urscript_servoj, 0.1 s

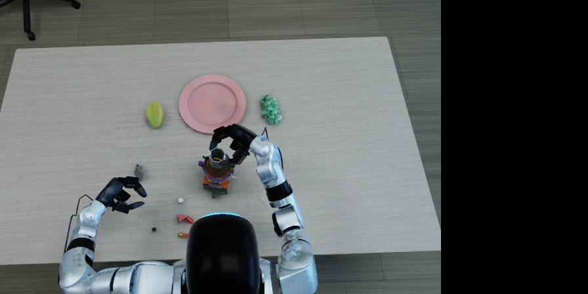R joints -59 -17 12 6 -24 31 46, 324 9 212, -47 84 -25, 87 49 0, 42, tips -52 58 120, -52 107 128, -62 41 42. L joints -10 70 -20 21 -39 -26 -22, 227 230 139, -20 -86 -47, 98 -21 -2, 12, tips 5 78 130, 4 94 126, 45 43 58. Camera -10 0 1082, 38 0 -92, -4 -100 -1
servoj([-1.0240, -0.2933, 0.2055, 0.1100, -0.4117, 0.5470, 0.8032]) # right
rq_move(145) # right
set_thumb([-0.052, 0.058, 0.120]) # right
set_index([-0.052, 0.107, 0.128]) # right
set_middle([-0.062, 0.041, 0.042]) # right
servoj([-0.1697, 1.2151, -0.3514, 0.3705, -0.6785, -0.4565, -0.3800]) # left
rq_move(222) # left
set_thumb([0.005, 0.078, 0.130]) # left
set_index([0.004, 0.094, 0.126]) # left
set_middle([0.045, 0.043, 0.058]) # left

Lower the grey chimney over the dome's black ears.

servoj([-1.0189, -0.2922, 0.2058, 0.1195, -0.4105, 0.5344, 0.7973]) # right
rq_move(255) # right
rq_move(208) # left
set_thumb([0.005, 0.079, 0.129]) # left
set_index([0.004, 0.093, 0.126]) # left
